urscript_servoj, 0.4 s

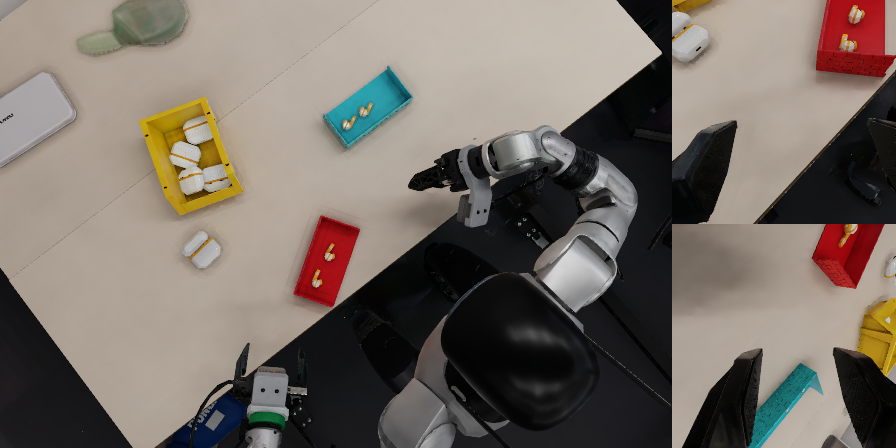R joints -9 -53 -7 -29 -18 -38 69, 212 -114 88, 30 61 -74, 37 64 67, 44. L joints 31 48 38 -19 -27 8 -65, 175 253 71, 57 -57 -59, -75 -65 -11, 82. Camera 225 67 952, 4 -4 -100, -68 -74 0
servoj([-0.1623, -0.9227, -0.1212, -0.4997, -0.3210, -0.6561, 1.2113]) # right
rq_move(117) # right
servoj([0.5396, 0.8380, 0.6709, -0.3255, -0.4628, 0.1333, -1.1302]) # left
rq_move(0) # left

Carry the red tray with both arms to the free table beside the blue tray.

servoj([-0.4449, -0.8637, 0.1909, -0.7051, -0.6028, -0.6089, 1.3564]) # right
rq_move(156) # right
servoj([0.5166, 0.8765, 0.6143, -0.3814, -0.4838, 0.1819, -1.1388]) # left
